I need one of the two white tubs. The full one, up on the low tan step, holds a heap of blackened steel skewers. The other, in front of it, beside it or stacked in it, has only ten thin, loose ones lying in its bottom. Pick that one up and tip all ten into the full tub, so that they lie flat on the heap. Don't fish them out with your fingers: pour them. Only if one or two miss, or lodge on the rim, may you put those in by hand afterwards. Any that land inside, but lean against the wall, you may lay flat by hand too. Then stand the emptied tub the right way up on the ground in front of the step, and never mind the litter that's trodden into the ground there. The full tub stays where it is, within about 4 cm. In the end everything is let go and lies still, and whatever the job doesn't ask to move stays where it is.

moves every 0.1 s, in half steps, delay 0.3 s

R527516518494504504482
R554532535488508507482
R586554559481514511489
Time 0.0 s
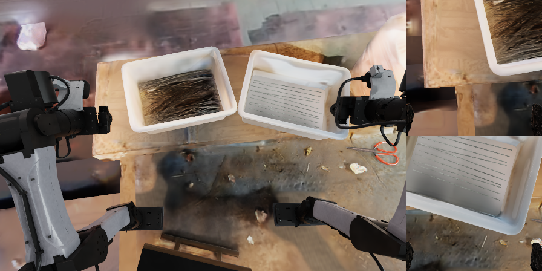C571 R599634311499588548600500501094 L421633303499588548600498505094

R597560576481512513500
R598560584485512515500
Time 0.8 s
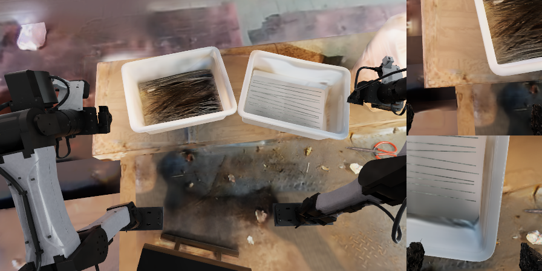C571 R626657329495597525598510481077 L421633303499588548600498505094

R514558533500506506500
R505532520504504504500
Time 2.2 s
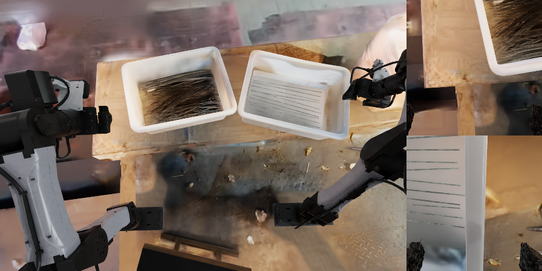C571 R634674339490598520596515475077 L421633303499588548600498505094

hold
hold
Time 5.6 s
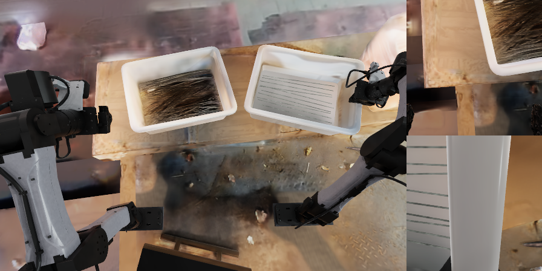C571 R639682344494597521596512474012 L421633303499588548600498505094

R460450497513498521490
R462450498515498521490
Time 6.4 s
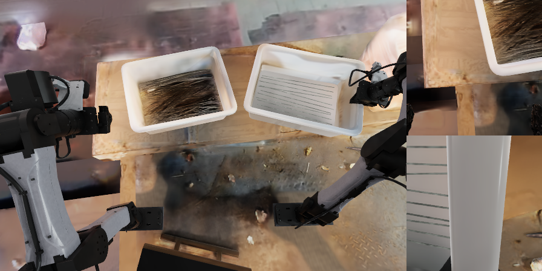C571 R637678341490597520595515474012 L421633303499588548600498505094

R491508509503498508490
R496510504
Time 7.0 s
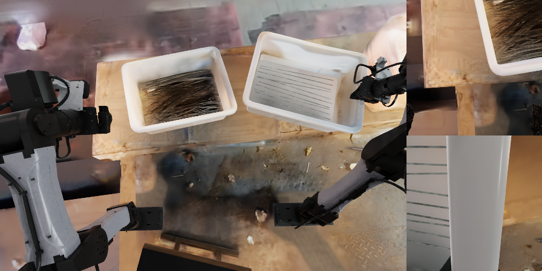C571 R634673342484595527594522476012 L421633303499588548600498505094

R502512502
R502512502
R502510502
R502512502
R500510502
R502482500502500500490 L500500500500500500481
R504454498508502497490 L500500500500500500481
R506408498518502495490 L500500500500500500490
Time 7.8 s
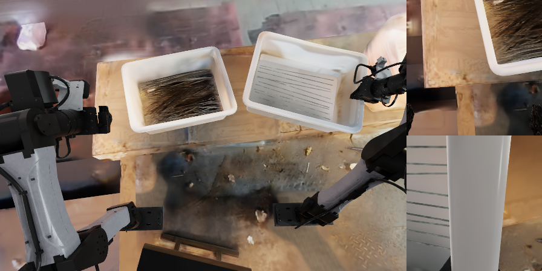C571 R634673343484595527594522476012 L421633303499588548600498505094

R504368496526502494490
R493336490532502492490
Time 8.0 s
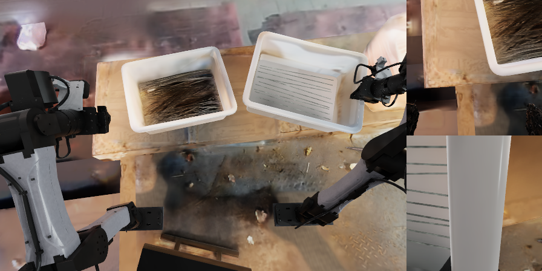C571 R634673343485595527595522476012 L421633303499588548600498505081

R479320483538500492490
R446324471538496492490 L512492503502500498500
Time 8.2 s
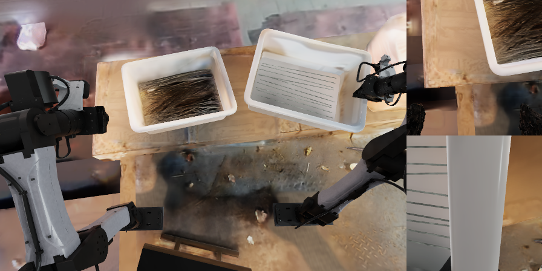C571 R635669343486594530595522476012 L421633303499588548600498505076

R419326459540492491490 L524484506504502498500
R385356451536488494490 L553466513508504493500
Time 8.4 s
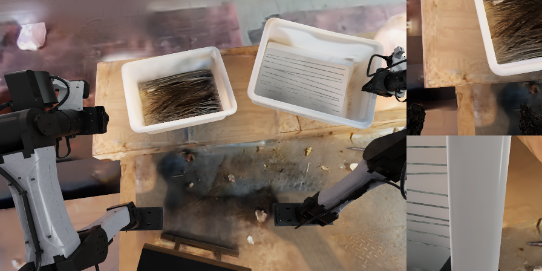C571 R637659344488592537595521477012 L421633303499588548600498505076

R361388451534486494490 L573448519511504491500
R343434456526482498490 L596434524513502489500
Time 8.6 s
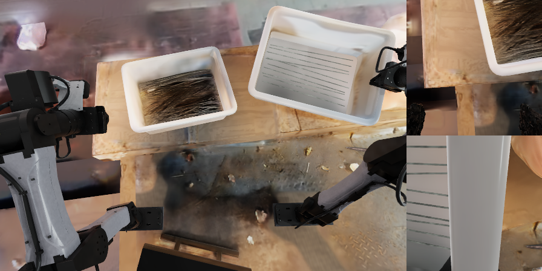C571 R635649343490590543596521479012 L422633304500588548600498504076

R348462468524484498490 L608434521513498487500
R364480481524490498490 L613444517511494485500
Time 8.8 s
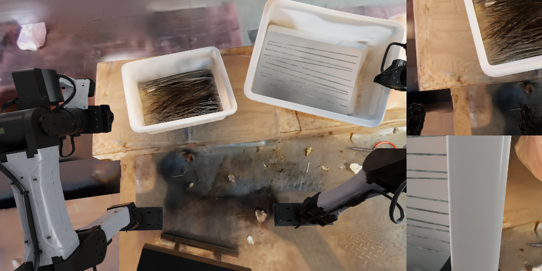C571 R627639338490587549597520484012 L427631305503587549600496500076

R379486488526496496490 L611452515511490485500
R387488491526500496490 L603464513509488487500
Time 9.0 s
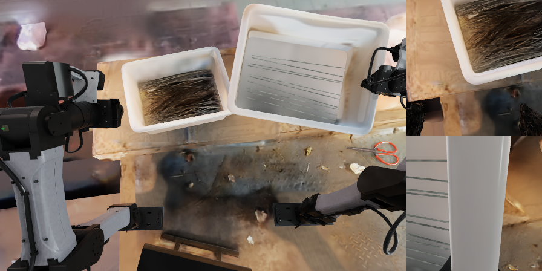C571 R609636330483586549597522496012 L439625308510584554600493493076

R393486495528502494490 L597472516509486489500
R406484500528506494490 L581482517510484493500
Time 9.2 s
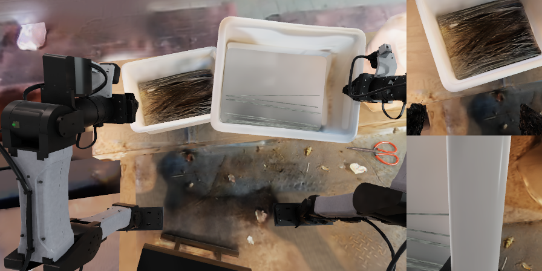C571 R599638327479585548597523501012 L448622309514582556599490491076

R418484507528510496490 L569486518510484493500
R439478516528514496490 L545484519512484495500
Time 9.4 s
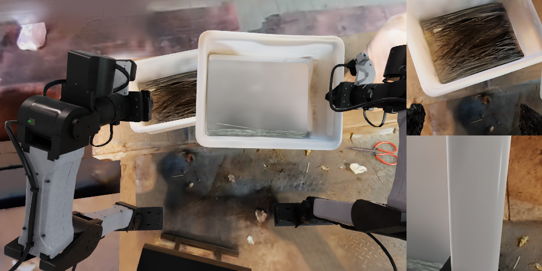C571 R587641323476585546597523508012 L458620309517581556598487489076

R454474525530518498490 L531480520514484495500
R480464537532522500490 L513478521514486497500
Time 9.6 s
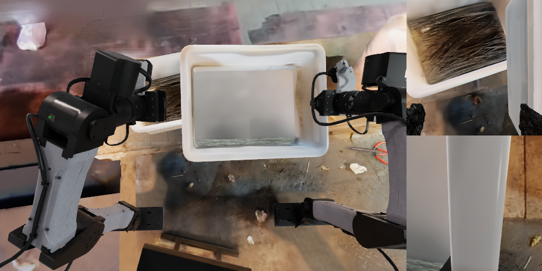C571 R575644318473586543596523515012 L468621309518581555598486489076

R501454546534524500490 L503476520512488497500
R511448549536522502490 L497476518512490497500
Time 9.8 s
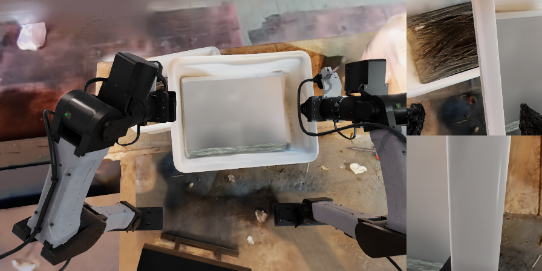C571 R569646316473587541596522517012 L471621309518581556598485490076

R513444551538522502490 L497478516512492497500
R511444549536518502490 L497480514510494497500
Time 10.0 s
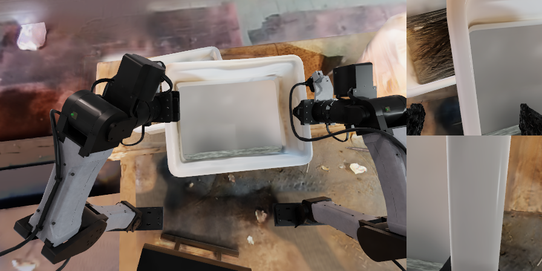C571 R567647315473588540596522516012 L472621310517581556599485491076

R511446547536518502490 L497480514510494497500
R509450548534516500490 L499482512510496497500
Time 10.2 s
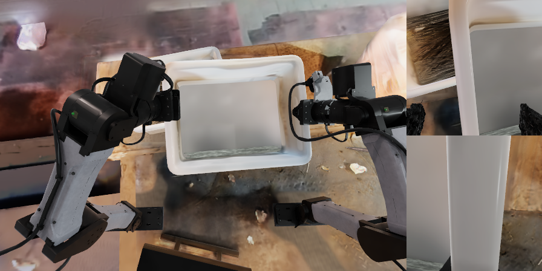C571 R567647315474588541597522515012 L472621310517581557599485492076

R507456546530512500490 L499486508508496499500
R503466544524508500490 L498492506
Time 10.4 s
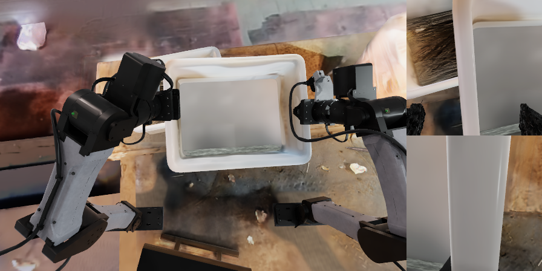C571 R568646316475587543597521513012 L472620310516580558599485493076

R498474538520502501490 L500496502
R496478530516500501490
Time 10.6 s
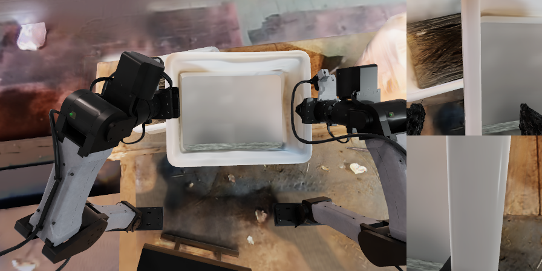C571 R569644317478584549597520510012 L472619312516578560599485494076

R494482524514498501490
R495486518510498501490
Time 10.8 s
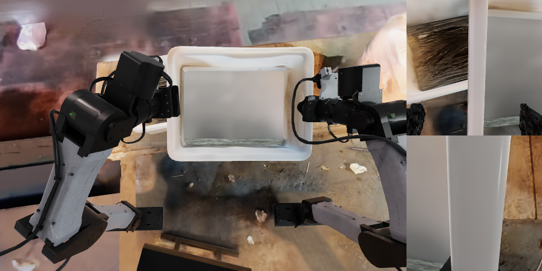C571 R570643318479583551598520509012 L471619312515578561599485495076

R497490514506498502490
R499496508
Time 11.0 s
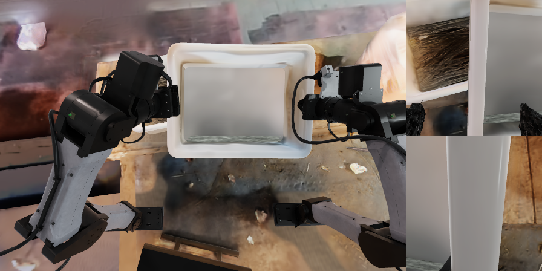C571 R570642320479582553598519509012 L471618312515577562599485495076

R498498504
hold
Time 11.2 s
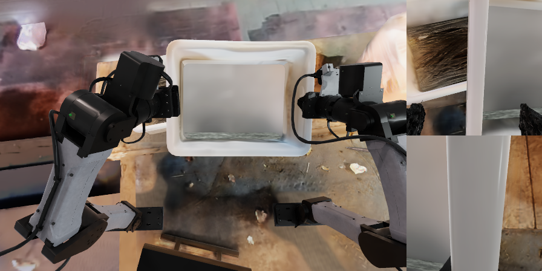C571 R569641321478580555598520509012 L471618312515577562599485495076

hold
hold
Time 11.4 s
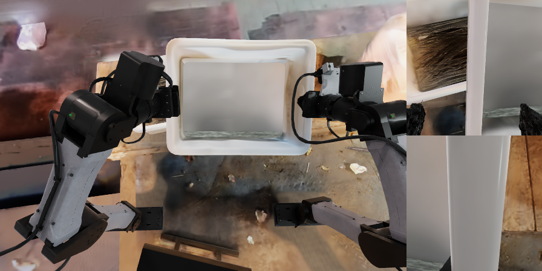C571 R569641321478580556598520510012 L472618312515577562599485495076

L505516512490502501500
L510532525482504501500
L514556537474508502500
L516576535466510502500
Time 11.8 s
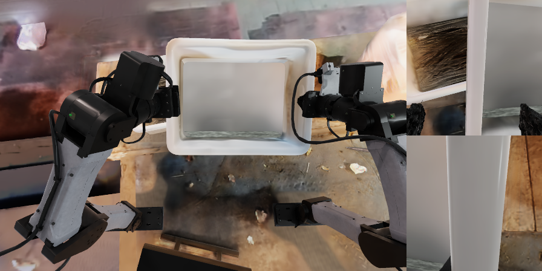C571 R569641321478580556598520510012 L472618312515577562599485495076

L516578525470512502500
L517570517476512500500
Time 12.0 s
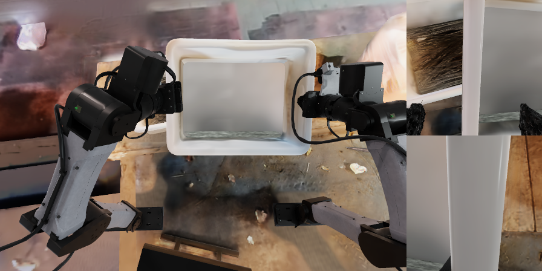C571 R569641321478580556598519510012 L473619316515578560599485495076

L513558509484510499490
L511556509488510499490
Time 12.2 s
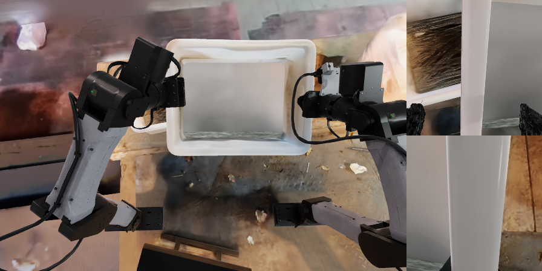C571 R569641321478580556598519510012 L474627321513584553599486497076

L509544507490508499480
L506530504494508496485
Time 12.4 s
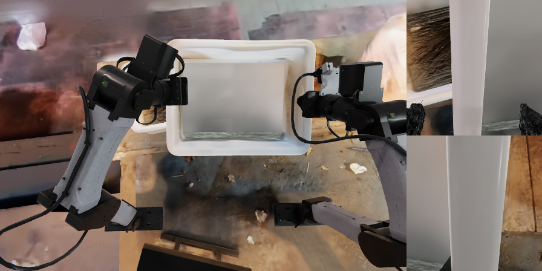C571 R569641322478580556598520510012 L475629322514585551599487496074

L504516500494506496460
L502518496494506498460
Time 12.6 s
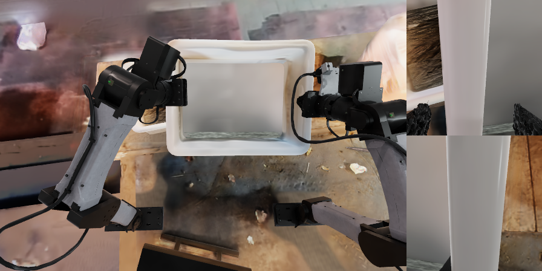C571 R569641322478580556597520511012 L475633323514586549599487495064

L501512492494506498463
L501512492494506498483
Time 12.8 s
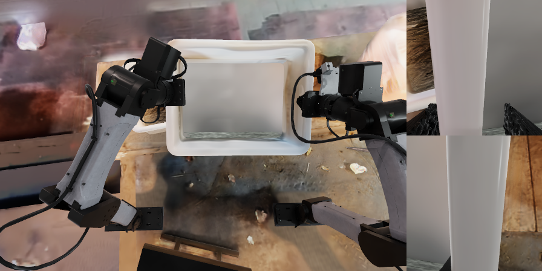C571 R569641322478580556597520511012 L476633323514586549599487495045

L501510490492504499489
L499508490494504498489
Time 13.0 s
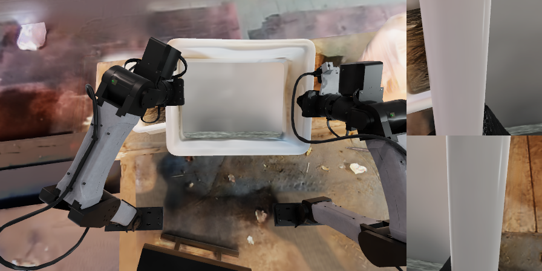C571 R569641322478580556597520511012 L476634324515586549599486494015

R491494509504500498490 L488502493496502498489
R479488519508500495490 L476496498500500498490
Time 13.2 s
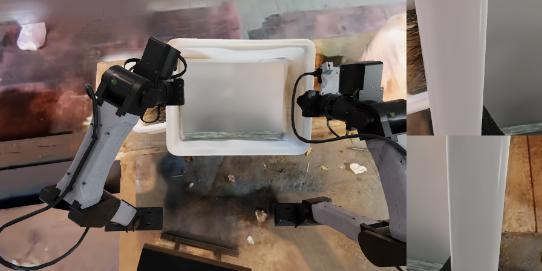C571 R569641322478580556597520511012 L476634324515586549599486494012

R466480534512500493490 L460488505506498500490
R457472547517498489490 L450482507512496497490
R457468553523500486490 L450478507516494499490
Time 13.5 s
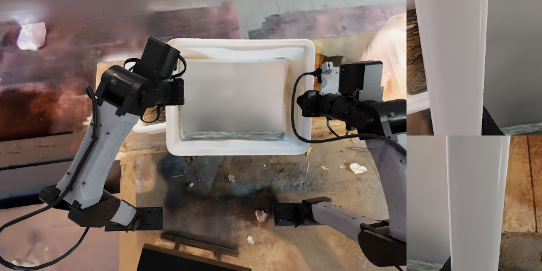C571 R568641322478580556597520511012 L475634324515586549599486494012

R461468553525502484490 L454476509518494499490
R483476539521504487490 L472482508514498499490
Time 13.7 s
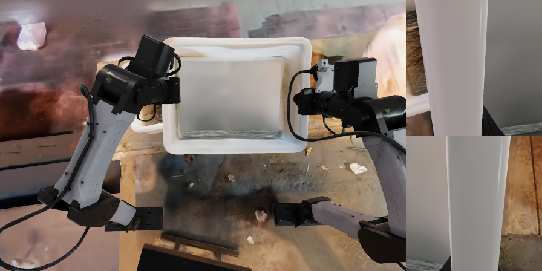C571 R565640324477580556597519512012 L473633325515585550599486495012

R500482528515506487490 L486490507510500499490
R511490519511506487490 L498494502
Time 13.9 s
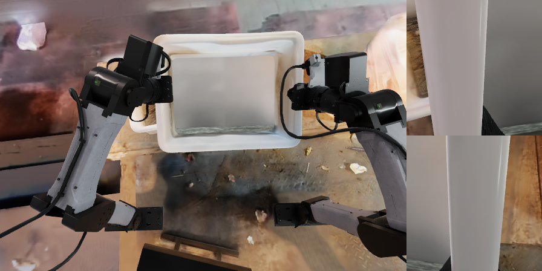C571 R559638328477577559597518515012 L467632326514583554599485497012

R511492515511506487490 L500496500
R511494515509506487490 L500496498
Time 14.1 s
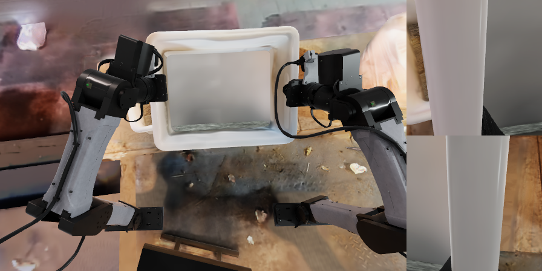C571 R558637329476576560597518516012 L465631326514582555599485498012

R511494513509506487490 L500496498
R511494513509506489490 L500496496
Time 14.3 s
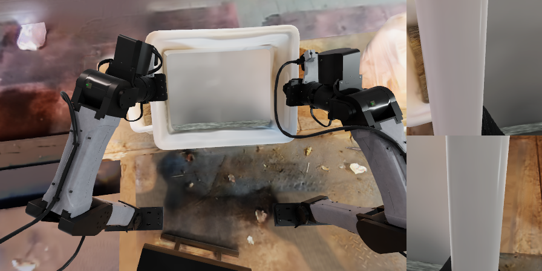C571 R558636330477576561597517516012 L465631327514582556599485497012

R511496511507506490490 L500496496
R513496511507506490490 L502496496
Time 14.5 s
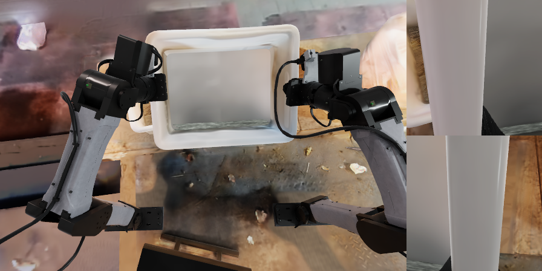C571 R558636330477575562597517516012 L465631327514581556599485497012

R513498509505506490490 L502498496
R514500507503506490490 L504500496
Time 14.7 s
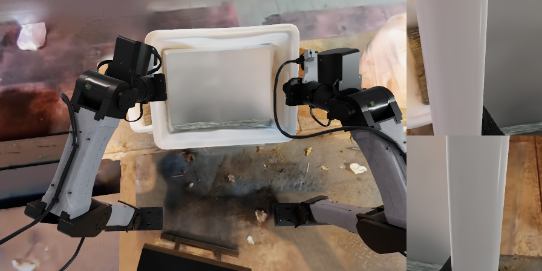C571 R558636330477575562597516516012 L465631327514581557599485498012

R514502507503506490490 L504502496
R514502505503506492490 L504502494
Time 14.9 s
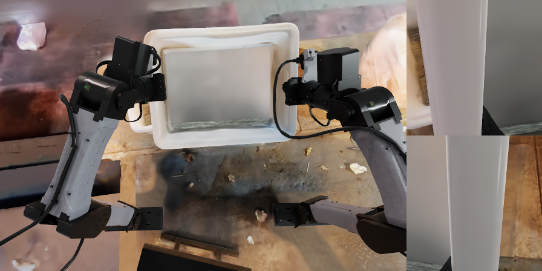C571 R557635331477574563597516516012 L465630327514580558599485498012

R514502505503506492490 L504502494
R514504505503506492490 L504502494
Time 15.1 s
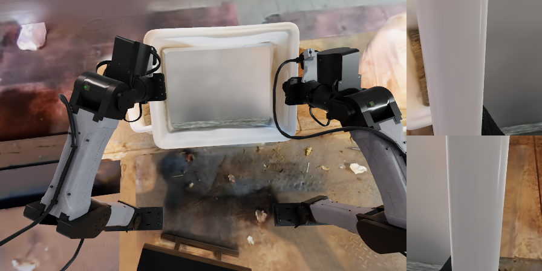C571 R557635331477574563597516516012 L465630327514580558599485498012

R514504505501506492490 L504502494
R494492528509504491490 L485490509504500502490
R475480552518502493490 L466478524512498501490
R445466586530498494490 L439464546524494502490
R429458611540496495490 L422454563534492504490
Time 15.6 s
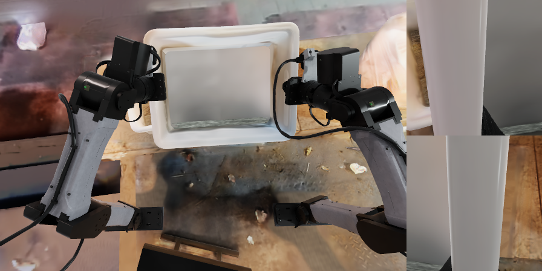C571 R557635331477574563597516516012 L464630327514580558599485498012

R422456627550498497490 L415454578544492505490
R421454637556498496490 L416452590550494505490
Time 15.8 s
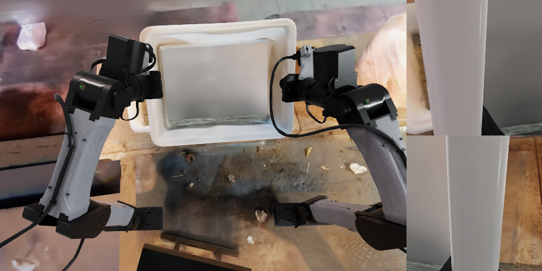C571 R552633336476571566597515519012 L459628330512577562599485499012

R421456645564500500490 L418456598559494506490
R422450651570502501490 L419452606565494508490
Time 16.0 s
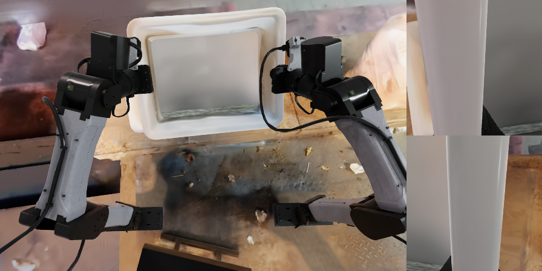C571 R546632342473566570596515522012 L454626334510573567599486501012

R428450649576502503490 L423452605571496509490
R431444645579504507490 L427446603575496511490
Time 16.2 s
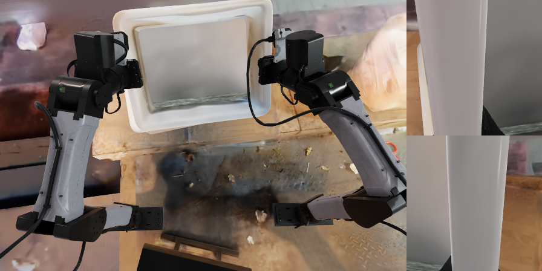C571 R538632352470559575595514527012 L446625340506566575599488503012

R442438632583506509490 L438440594577498513490
R452432621585506511490 L447432586581500515490
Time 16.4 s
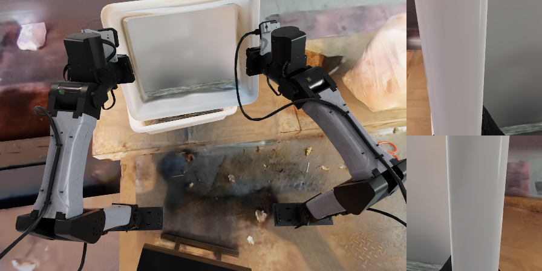C571 R528633365466546582594512533012 L437627349502554584599490505012

R469424602587508512490 L463426577581502517490
R482422589587512512490 L472428570581502517490
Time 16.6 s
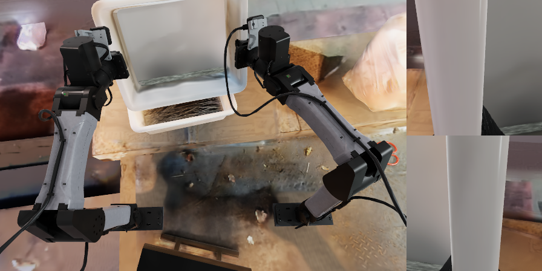C571 R522635373463537585593510536012 L432629354499546589599491506012

R498428568581514513490 L486436555577504515490
R507430550577514511490 L495442542573506513490
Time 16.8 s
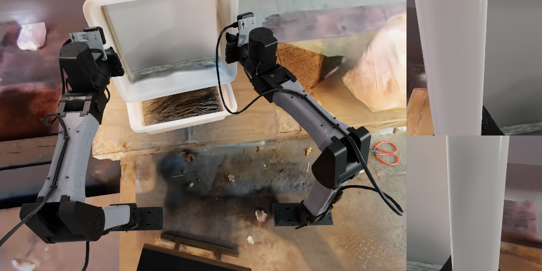C571 R514635384459518589591507541012 L424629361494528596600495508012

R516434527571516509490 L504446524567506512490
R523434513567516510490 L509446509563506512490
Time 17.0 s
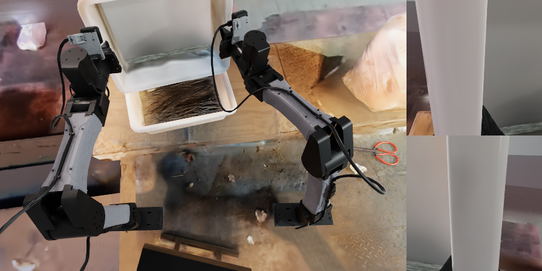C571 R511635391458503591591505542012 L422628365492513599600498508012

R526438494565516510490 L511450491561506512490
R529444482561516510490 L515456481559506512490
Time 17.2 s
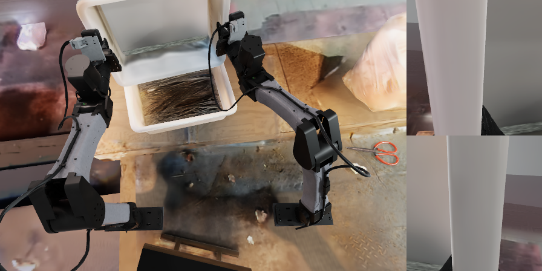C571 R509635394458490590590503543012 L420629368492501600600500508012

R532452470557516508490 L516464471553506511490
R536464462553516509490 L520470467549508511490
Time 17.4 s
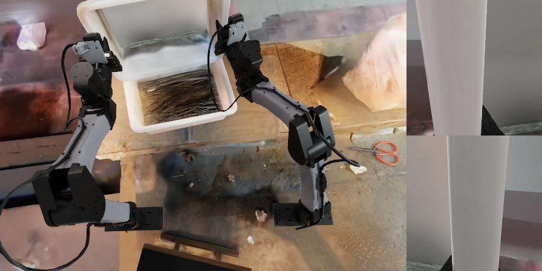C571 R509634395458482589590501543012 L420629368492492599600501508012

R536474468539516508490 L520476475535508508490
R535484480526516504490 L517480487522508507490
